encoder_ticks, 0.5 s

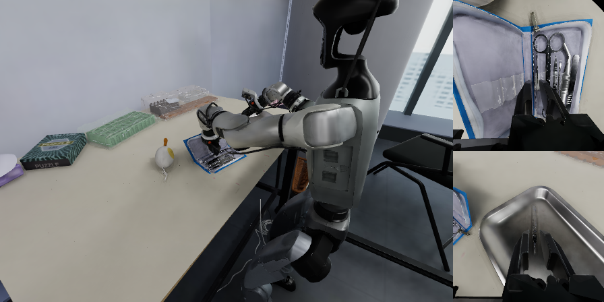R joints -37 -33 -14 9 -11 59 56, 377 -247 61, 69 27 -67, 36 -93 0, 17. L joints -81 17 -63 49 3 15 -71, 355 -3 18, 4 -29 -96, -95 29 -13, 13. Camera -26 552 442, 44 -73 -53, -86 -52 0
1623,1675,1884,2146,1927,2724,2682,17,1131,2242,1330,2605,2079,2220,1240,13

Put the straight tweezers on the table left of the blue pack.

1625,1673,1884,2135,1925,2740,2688,17,1136,2244,1328,2604,2079,2218,1239,14
